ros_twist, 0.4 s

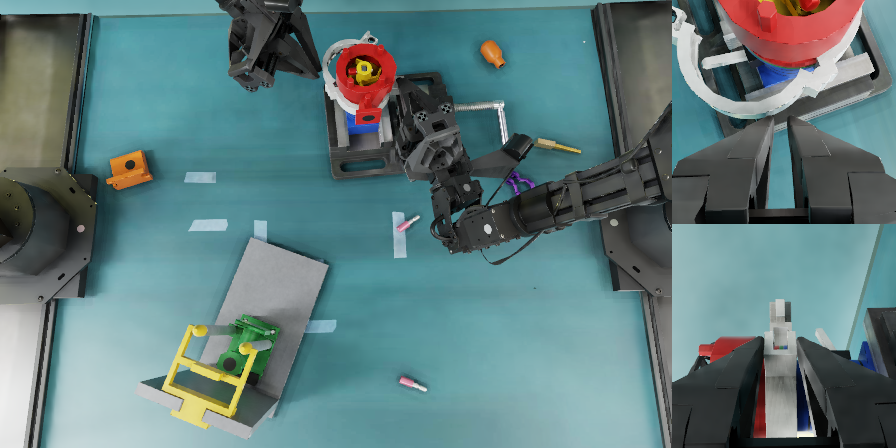R 170 -82 117, 95 31 0, 0 0 -100, 17. L 203 40 121, -20 -61 -77, -96 27 3, 7. Camera -142 2 673, 23 2 -97, -1 -100 -2

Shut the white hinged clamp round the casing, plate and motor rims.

right_twist: {linear: {x: 0.000, y: 0.000, z: 0.000}, angular: {x: 0.00, y: 0.00, z: 0.00}}
right_gripper: {position: 0.003}
left_twist: {linear: {x: 0.009, y: -0.036, z: 0.001}, angular: {x: -0.01, y: -0.01, z: -0.27}}
left_gripper: {position: 0.007}
